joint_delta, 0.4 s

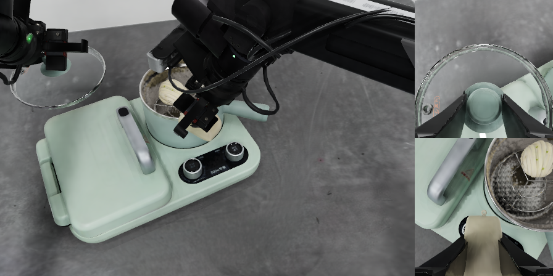R joints 41 102 99 -60 -4 -6, 330 -17 188, 27 30 -92, 74 -67 0, 25. L joints -14 100 97 -46 1 0, 461 195 225, 61 -14 -78, -23 -97 0, 30. Camera -41 33 620, 60 -11 -79, -18 -98 0

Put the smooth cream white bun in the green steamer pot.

R462592641455516539475 L500500500500500500470
